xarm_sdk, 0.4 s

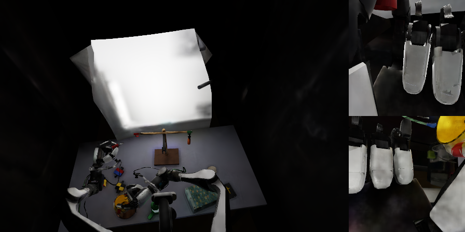R 274 233 163, 1 79 -62, 88 -29 -36, 88, tips 39 124 69, 40 8 78, 27 72 3, 40 72 -13, 54 69 -27. L 527 283 253, 33 -80 50, 93 38 0, 19, tips 30 -85 66, 28 -39 68, 28 -67 7, 43 -64 -4, 59 -60 -15. Camera -71 -33 1175, 65 -4 -76, -9 -100 -3
right.set_servo_cartesian([274.4, 233.0, 163.1, -149.6, -44.4, 49.3])
right.set_gripper_position(791)
right.move_thumb(39.0, 124.0, 68.8)
right.move_index(40.1, 8.3, 77.7)
right.move_middle(27.1, 71.9, 3.0)
right.move_ring(40.3, 72.1, -12.5)
right.move_little(53.5, 69.0, -27.0)
left.set_servo_cartesian([526.6, 282.7, 252.8, -0.1, 60.0, -67.9])
left.set_gripper_position(172)
left.move_thumb(29.6, -85.5, 65.7)
left.move_index(28.2, -39.0, 67.9)
left.move_middle(27.6, -67.2, 6.7)
left.move_ring(42.8, -63.9, -4.4)
left.move_little(59.3, -59.8, -14.6)

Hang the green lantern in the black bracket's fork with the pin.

right.set_servo_cartesian([285.9, 207.0, 162.1, -141.1, -29.6, 35.7])
right.set_gripper_position(735)
right.move_thumb(39.0, 123.8, 68.8)
right.move_index(40.1, 8.5, 77.7)
left.set_gripper_position(0)
left.move_thumb(29.7, -85.7, 65.7)
left.move_index(28.2, -38.9, 68.0)
